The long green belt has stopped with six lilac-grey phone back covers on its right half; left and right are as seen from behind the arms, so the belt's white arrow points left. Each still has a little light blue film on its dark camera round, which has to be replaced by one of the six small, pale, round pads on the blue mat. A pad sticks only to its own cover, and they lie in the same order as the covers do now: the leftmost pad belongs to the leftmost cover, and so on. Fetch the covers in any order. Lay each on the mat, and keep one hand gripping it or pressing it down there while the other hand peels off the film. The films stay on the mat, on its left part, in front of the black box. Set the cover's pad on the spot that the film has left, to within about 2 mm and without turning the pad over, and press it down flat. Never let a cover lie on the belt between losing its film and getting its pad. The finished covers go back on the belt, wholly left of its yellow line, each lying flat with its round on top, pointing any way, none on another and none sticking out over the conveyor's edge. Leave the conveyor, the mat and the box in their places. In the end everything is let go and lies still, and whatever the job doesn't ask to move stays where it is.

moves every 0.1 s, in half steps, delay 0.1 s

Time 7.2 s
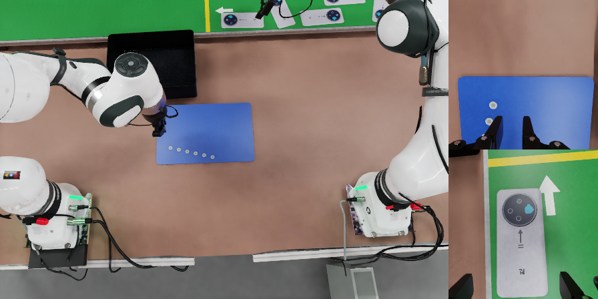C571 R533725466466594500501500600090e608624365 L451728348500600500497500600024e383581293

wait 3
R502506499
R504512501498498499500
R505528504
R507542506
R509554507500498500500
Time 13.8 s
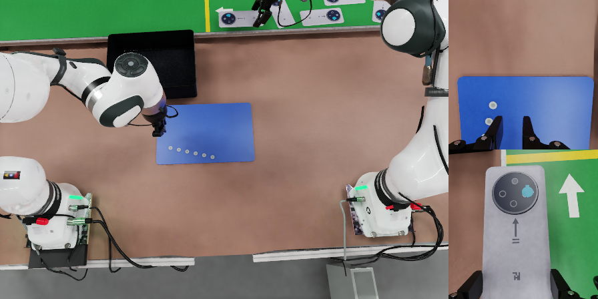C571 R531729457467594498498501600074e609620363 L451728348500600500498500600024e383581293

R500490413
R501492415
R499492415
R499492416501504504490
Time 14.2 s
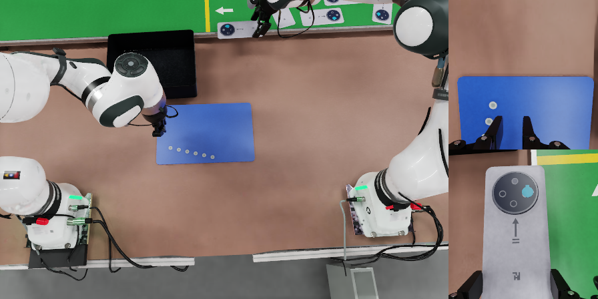C571 R530729444468595498496500600074e610611357 L451728348500600500498500600024e383581293

R496490418500504506490
R496490418500504506490
R498488420499504504490
R497488422499504504490
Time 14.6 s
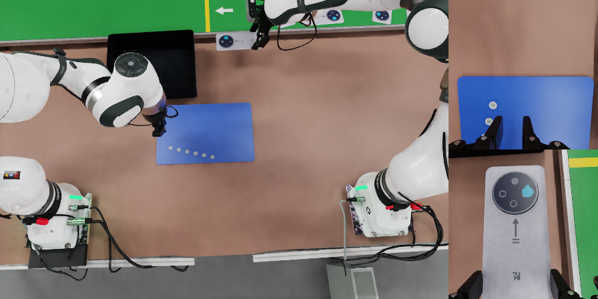C571 R529730431468595498496500600074e610605352 L451728348500600500498500600024e383581293

R496488424501506504490
R495488424501506504490
R496488424501506504490
R496486424501506504490
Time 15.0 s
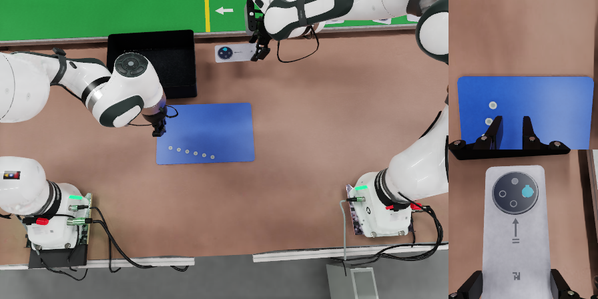C571 R528730419468595498495501600074e611600347 L451728348500600500498500600024e383581293

R496486426501506504490
R496484426501506502490
R493486427501506502490
R493486429501506502490
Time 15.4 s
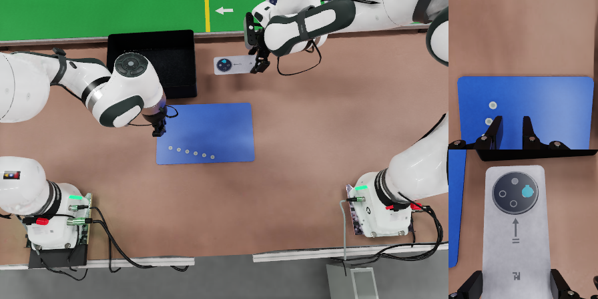C571 R527731408468595498495501600074e611597342 L451728348500600500498500600024e383581293

R491488429501506504490
R489488430501506504490
R486492432501506502490
R484494431503506503490
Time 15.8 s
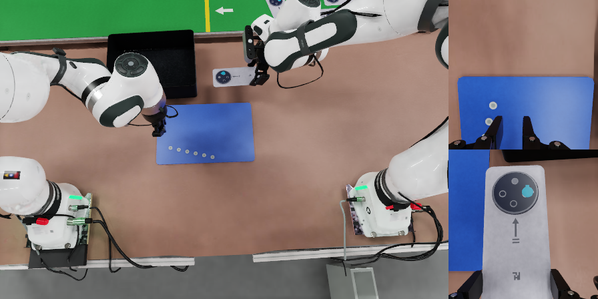C571 R526731395468595497495502600074e610593337 L451728348500600500498500600024e383581293

R482498432503506503490
R479500434503506505490
R477504435501506502490
R476506439501506502490
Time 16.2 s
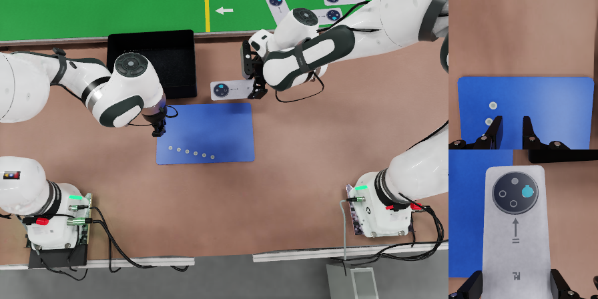C571 R524734385468595497494501600074e609592334 L451728348500600500497500600024e383581293

R473510442501506502490
R471512442503506503490
R470514444503506505490 L506502502
R468518443503506505490 L513504504
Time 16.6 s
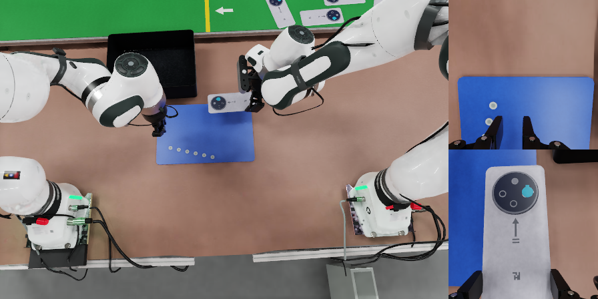C571 R521737374468595497494501600074e607592332 L451728348500600500497500600024e383581293

R468520443501506504490 L530506511
R466524443499506504490 L548510514
R464532444499506504490 L570514516
R463540446499506504490 L587520516491500493500
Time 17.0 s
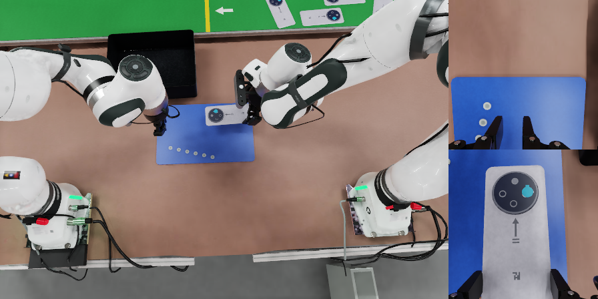C571 R519740364468595498494500600074e604592330 L452728350497600505497495600024e383582295

R469552462499506504490 L596526515486498492500
R475560476499506504490 L597530517484498491500
R482558497499508502490 L598532515484500491500e525544625
R485554508499508502490 L596532515485500494500e543544597
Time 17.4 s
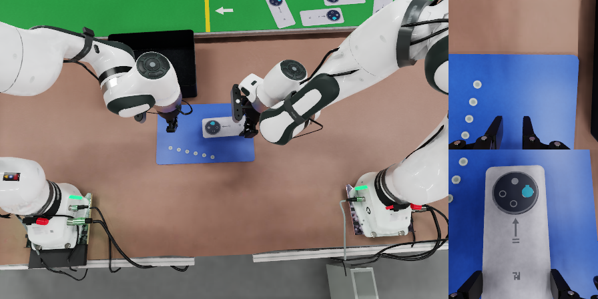C571 R516745355467594498493500600074e599594332 L462729353498600505497495600024e384584309

R485542517501506502490 L592532513490500497500
R481530517501506502490 L587530514494500500500
R476520520 L585530516
R475516522 L582534519
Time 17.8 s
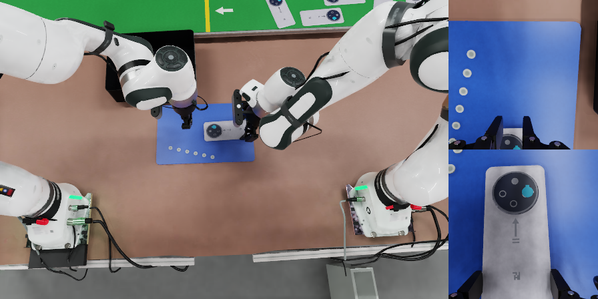C571 R518751354468595498495501600074e597598335 L474730355500600503497497600024e389588317

R473514522 L579544522494498500500
R473512522 L573552521492498500500
R476512520 L556554516492498500500
R476512518 L542560512491496502500e556546537
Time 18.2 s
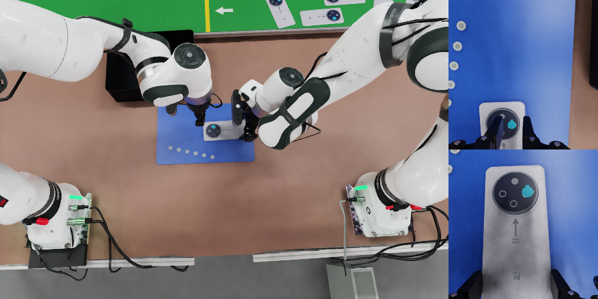C571 R517751355468595498495501600074e596598335 L484731358501600503498497600024e396592320

R478512519 L530562511493496502500e553542525
R478512519 L525560507493498502500
R480512519 L525554499494498500500
R481510515 L519552497492498498500
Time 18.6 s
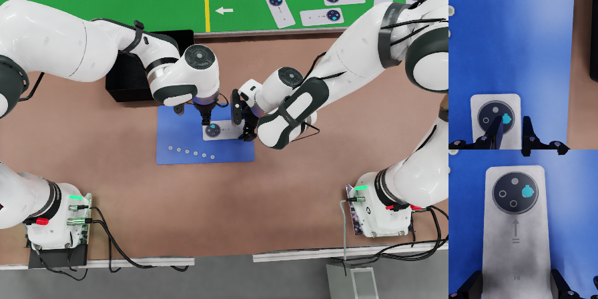C571 R516751355467594498495500600074e595599336 L487735360499600503497497600024e401595321

R487510509 L515552498492498498500e540526507
R493506504 L513552499492498498500e541526503
L511552499492500498500
L511550497494502498500
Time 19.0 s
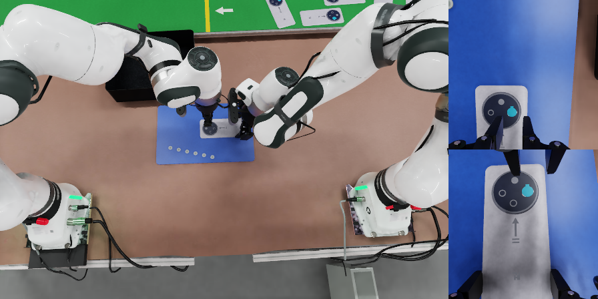C571 R514753357466594499497500600074e593600337 L488738360499600503495497600024e404597321

R504500499 L511550497492502498500
R504500499 L508548500492502498500e531524507
R504500499 L508544502492502498500e529524506
R504500499 L508542502494504498500
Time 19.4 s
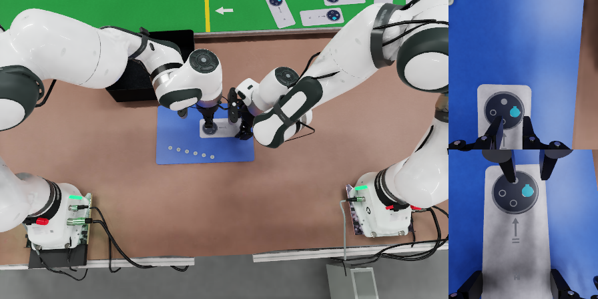C571 R514753357466594499497500600074e593600337 L489740360499600502495498600024e406597319

R504500499 L508538500494504498500
R504500499 L508538500495504496500
R504500499 L506538502495504496500
R504500499 L503536503
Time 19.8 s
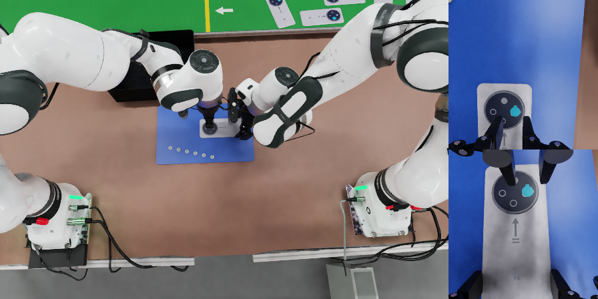C571 R514753357466594499497500600074e593600337 L489741360500600502496498600024e408598319

R504500499 L504528501
R504500499 L504514501
R504500499 L504502501
R504500499 L502492501
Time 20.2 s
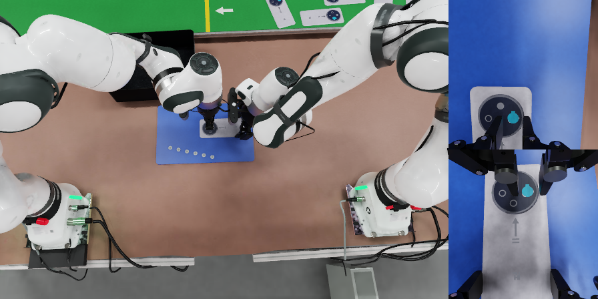C571 R513753357466594499497500600074e593600337 L490746360500600500497500600024e410600321

R504500499 L498490499
R504500499 L497490497
R504500499 L495492496
R504500499 L493492496
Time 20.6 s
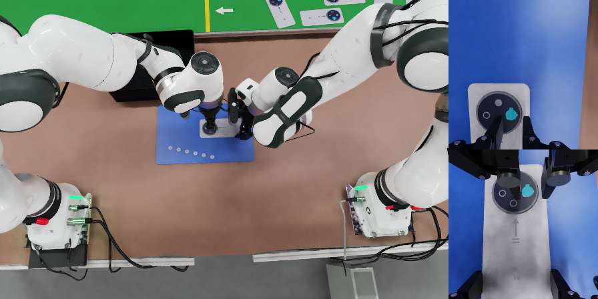C571 R513753357466594499497500600074e593600337 L491745360501600500497500600024e410601321

R504500499 L493492496
R504500499 L493492496
R504500499 L493494496
R504500499 L493496496
R504500499 L491498495
R504500499 L491500495
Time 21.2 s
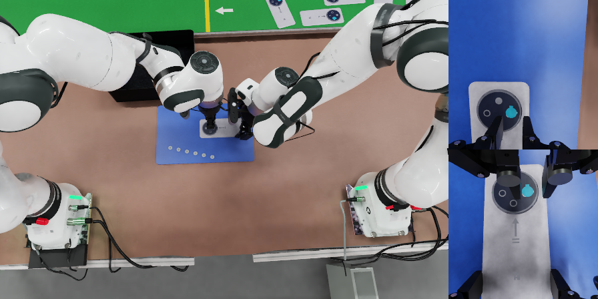C571 R513753357466594499497500600074e593600337 L491745360501600501497500600024e410600321

R504500499 L495500496
R504500499
R504500499
R504500499
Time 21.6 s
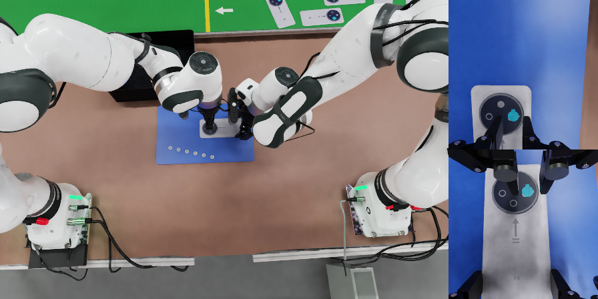C571 R513753357466594499497500600074e593600337 L489745359500600500497500600024e409600320

R504500499
R504500499 L498506499
R504500499 L496512499
R504500499 L496518499
R504500499 L498522499e522510488
R504500499 L501524502e525512484
R504500499 L505524505
R504500499 L511524505
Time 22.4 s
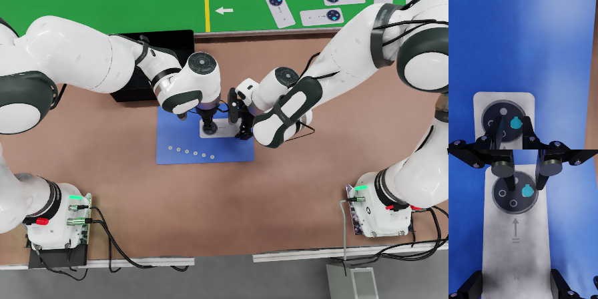C571 R513753357466594499497500600074e593600337 L488746359499600499497501600024e410600319

R504500499 L513522506
R504500499 L512524508e529516485
R504500499 L512524510e532516482
R504500499 L512526510
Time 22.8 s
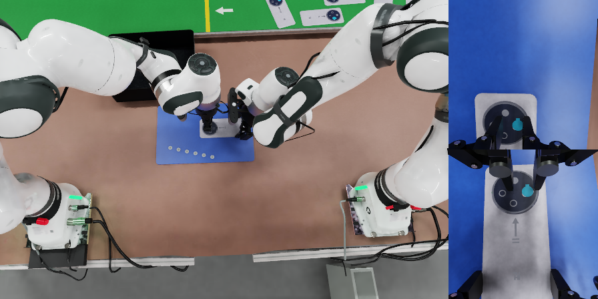C571 R513753357466594499497500600074e593600337 L488746358499600498496502600024e411600318

R504500499 L512526508
R504500499 L514524508
R504500499 L511522512
R504500499 L511522513
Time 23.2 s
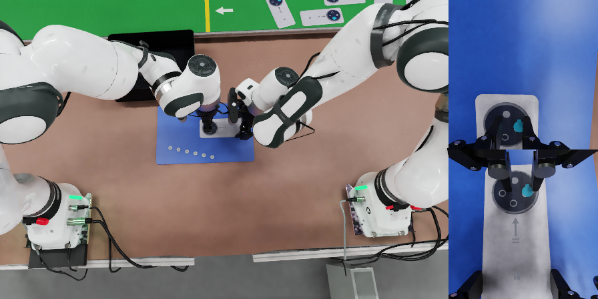C571 R513753357466594499497500600074e593600337 L488747358499600498497502600024e413600316

R504500499 L511520512
R504500499 L513520512
R504500499 L512518508
R504500499 L509514505
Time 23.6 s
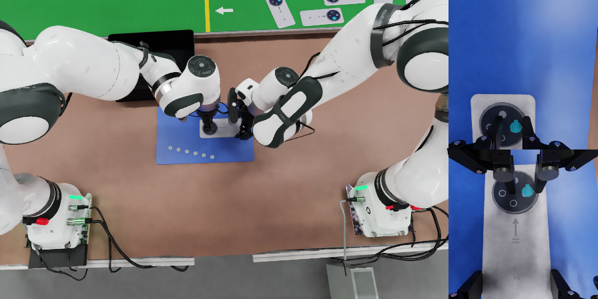C571 R513753357466594499497500600074e593600337 L488748359500600500497500600024e413601316

R504500499 L509508505
R504500499 L507502504
R504500499 L507502504
R504500499 L507502504
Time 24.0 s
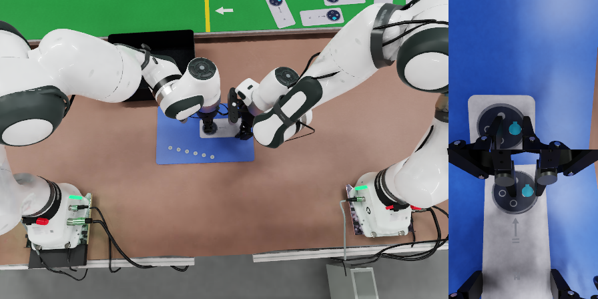C571 R514753357466594499497500600074e593600337 L488749359500600500497500600024e414601316

L505502504
L503502503
hold
hold
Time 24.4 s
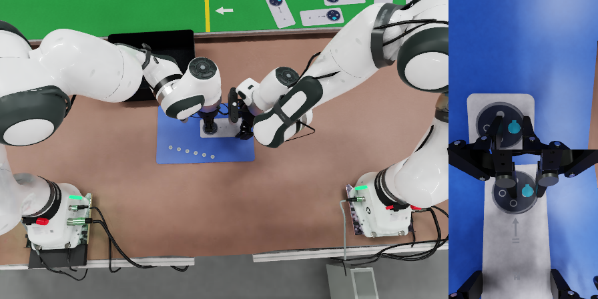C571 R514753357466594499497500600074e593600337 L489749359501600501497499600024e415602316

hold
hold
L500502500498500501480
L500502500498500501480
L498502499499500502481
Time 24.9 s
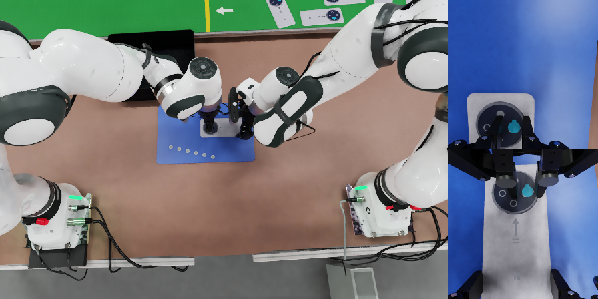C571 R514753357466594499497500600074e594600337 L489749360501600500497500600017e415602316

L495502496499500502494
L495502496499500502494
L495502496499500502494
L495502496
L495502496
L495502496
L495502496
L496498499
L496492499
L496486499
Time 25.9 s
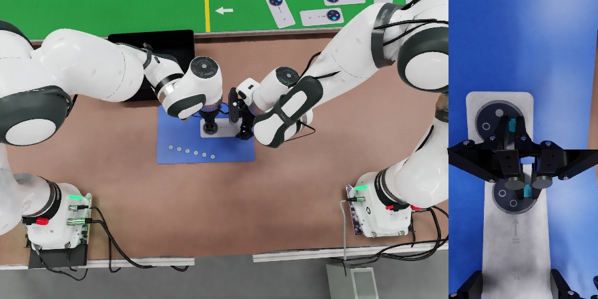C571 R514753357467594499497500600074e594600337 L490749360500600500497500600011e415602316

L496482499
L496474499e493486479
L496468499e491482474
L496462499
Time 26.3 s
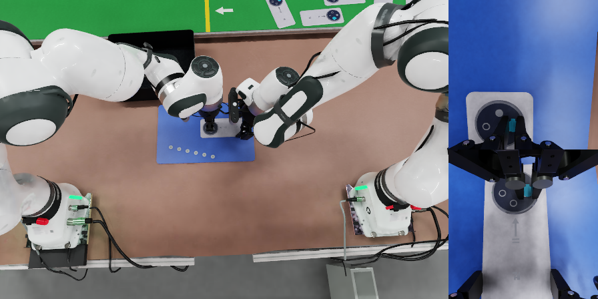C571 R514753357466594499496500600074e594600337 L490749360499600500497500600011e415602316

L498458499
L498460499
L498462499
L496462499
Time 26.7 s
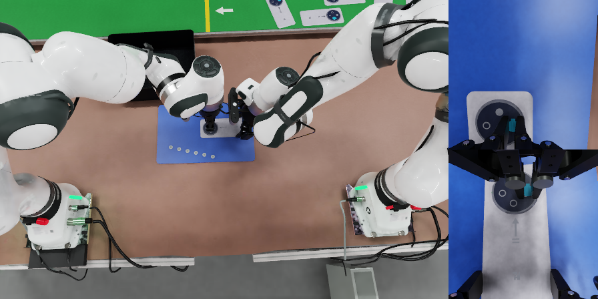C571 R514753357466594499496500600074e594600337 L490749359498600500497500600011e416602314

L496462499
L496466499
L495474496
L491486493
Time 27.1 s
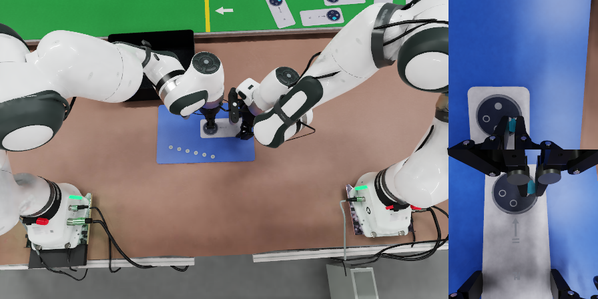C571 R514753357466594499496500600074e594600337 L490745360499600500497500600011e415601313

L491498493
L493506494
L496508499
L502506501
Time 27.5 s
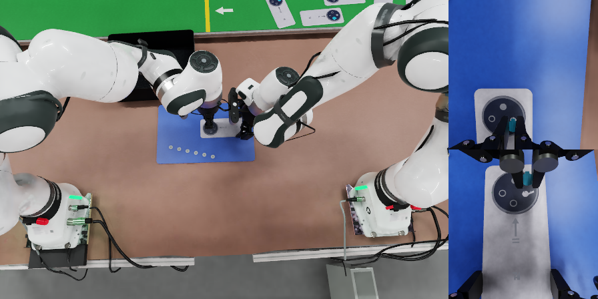C571 R514753357466594499496500600074e594600337 L489743359499600500497500600011e413599312

L505504504
L507502504
L507502504
L507502504
L505502504
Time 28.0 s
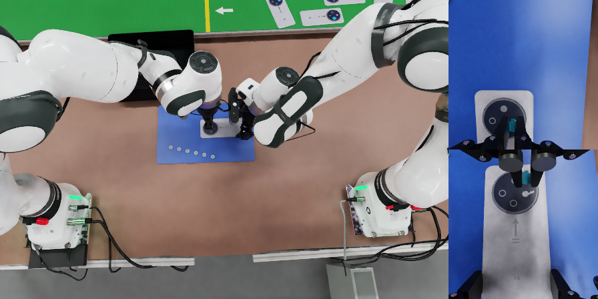C571 R514753357466594499496500600074e594600337 L489744359499600500497500600011e413599312

L503504503
L503504503
L504504501
L502504501
L496504501
L488504499
L468504497
L448504494
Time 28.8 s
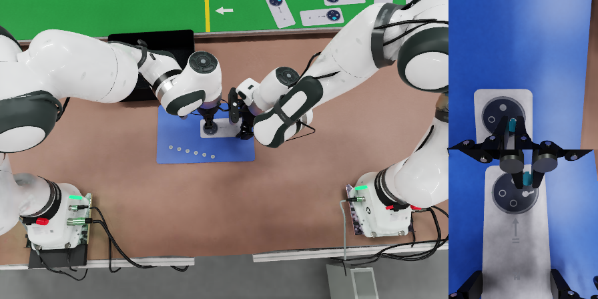C571 R514753357466594499496500600074e594600337 L488744359500600500497500600011e413599312

L428500490
L416492487
L409482485
L407476482
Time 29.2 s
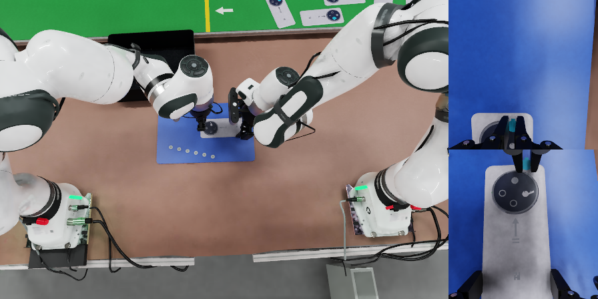C571 R514753357466594499496500600074e594600337 L480747359499600500497500600011e410597312

L405474482e439454472
L406476480e439456472
L407478478
L412480473
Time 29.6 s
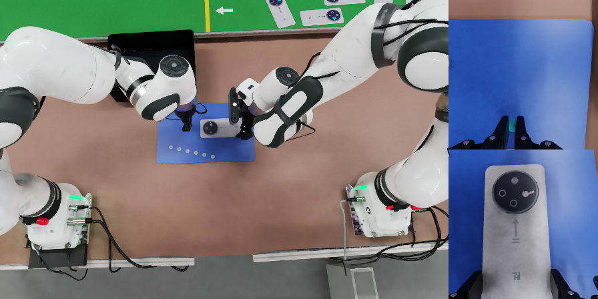C571 R514753357466594499496500600074e594600337 L469746358499600500497500600011e405593311

L414480472
L416480472
L424490476
L433500479
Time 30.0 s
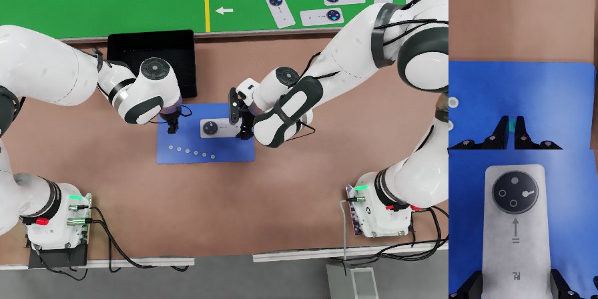C571 R514753357466594499496500600074e594600337 L457746356499600500497500600011e400590309

L452510484
L470518487
L484514491
L493514494
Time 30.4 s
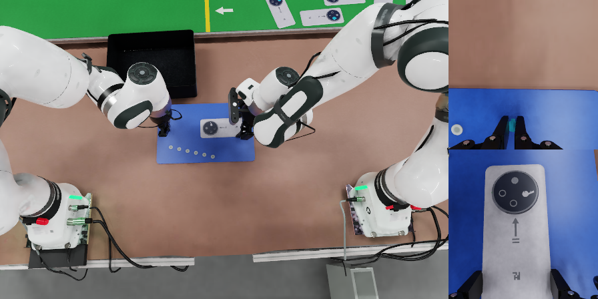C571 R514753357466594499496500600074e594600337 L451748354499600500497500600011e398589309

L497510495
L499510496
L499508498
L499506498
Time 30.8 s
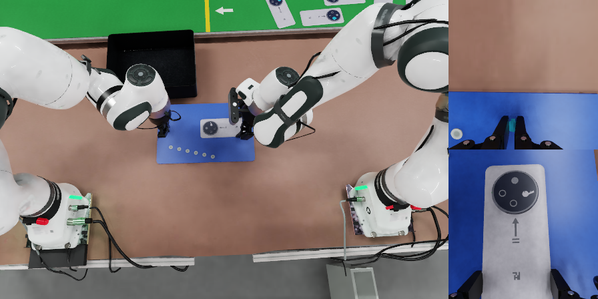C571 R514753357466594499496500600074e594600337 L450749354499600500497500600011e398589309

L499504498498500499516
L499504498498500499516
L499504498498500499516
hold
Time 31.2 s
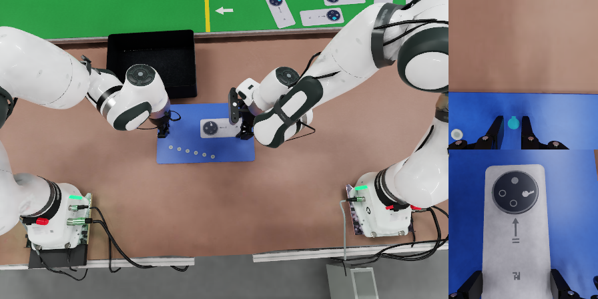C571 R514753357466594499496500600074e594600337 L450749354500600500497500600027e398589309

L501500498
hold
L502484499
L501472496
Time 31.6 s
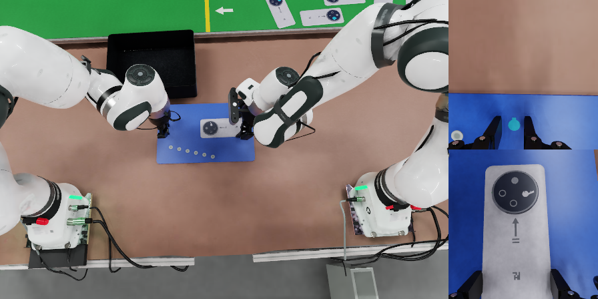C571 R514753357466594499496500600074e594600337 L450749354500600499497501600027e398589309

L506464479
L511456460
L514454435
L512458422
L503464432
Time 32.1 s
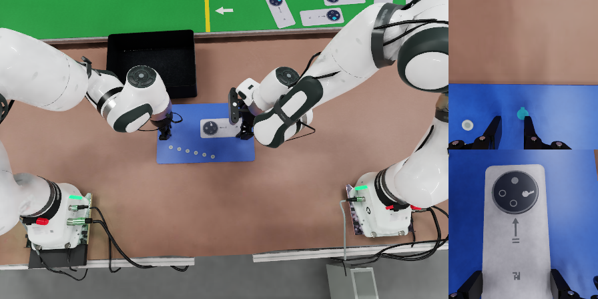C571 R514753357466594499496500600074e594600337 L453747349501600499497501600027e397588307

L498470439
L493476450
L494480455
L494480463
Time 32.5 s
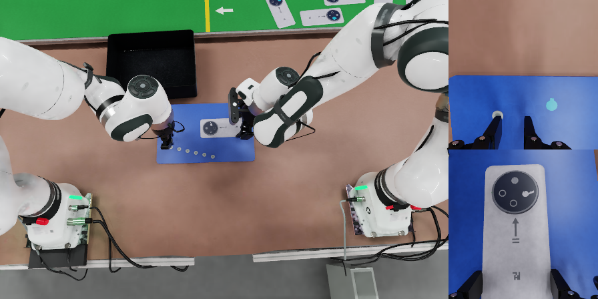C571 R514753357466594499496500600074e594600337 L455746342501600499497501600027e395587304

L494486469
L492490477
L493496481
L494498484
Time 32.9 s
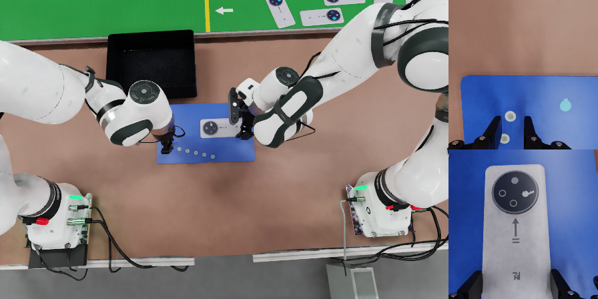C571 R514753357466594499496500600074e594600337 L455746339500600498498502600027e396587304

L495502488
L496504491
L498504493e508500488
L500502494e508500488
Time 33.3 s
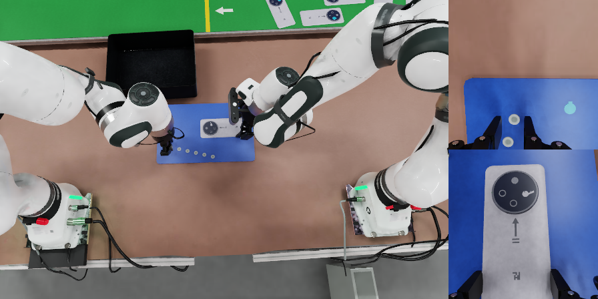C571 R514753357466594499496500600074e594600337 L454747338500600498498502600027e396587303

L500502494
L502502494
hold
hold
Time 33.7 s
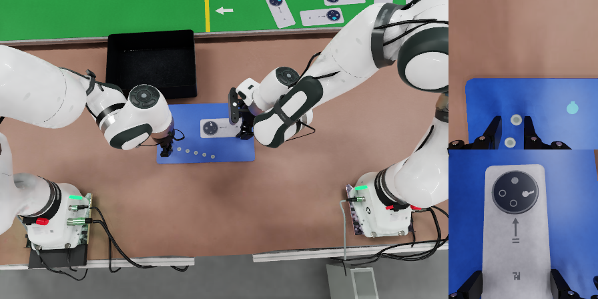C571 R514753357466594499496500600074e594600337 L454747337500600499498501600027e396587302

hold
hold
hold
hold
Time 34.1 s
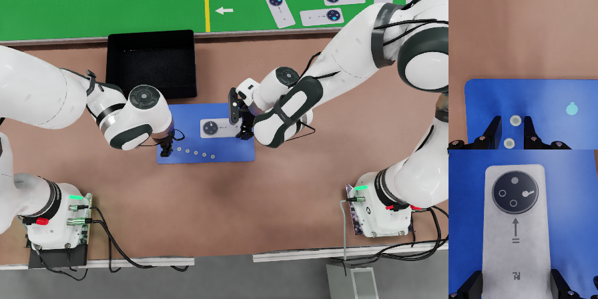C571 R514753357466594499496500600074e594600337 L454747337500600499498501600027e397587302

hold
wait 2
L499504504
L500510506
L500512508
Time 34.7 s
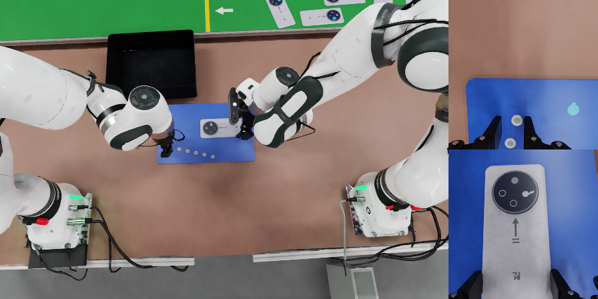C571 R514753357466594499496500600074e594600337 L454747337500600500497500600027e397587302

L500514506
L500514506
L503512505
L503510503
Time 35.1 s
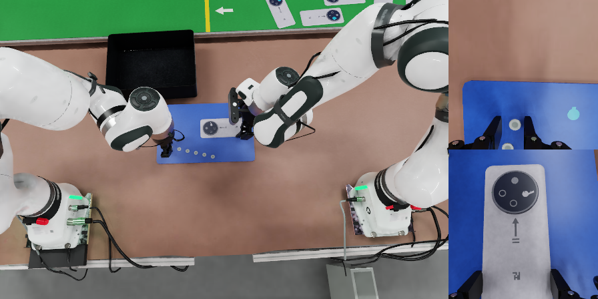C571 R514753357466594499496500600074e594600337 L454749337500600500495500600027e398587302

L505508504
L506506502
L506506502
L508504502
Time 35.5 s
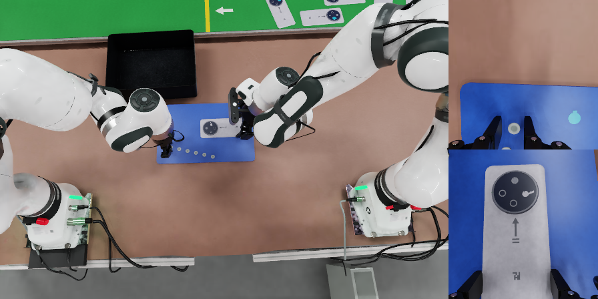C571 R514753357466594499496500600074e594600337 L453750337499600500495500600027e400588302

L507504504e509504496
L507502504e509504496
L507502504500506500500
L507500504500506500500
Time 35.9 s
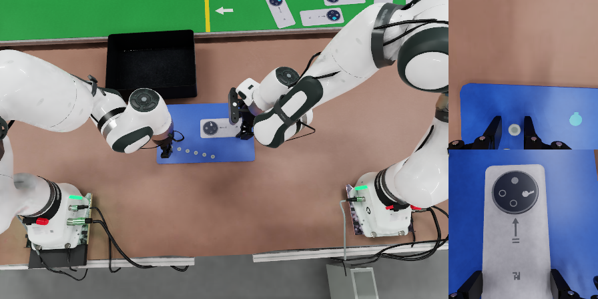C571 R514753357466594499496500600074e594600337 L453751337500600500494500600027e400588302

L507500504500506500500
L507500506
L505500505
hold
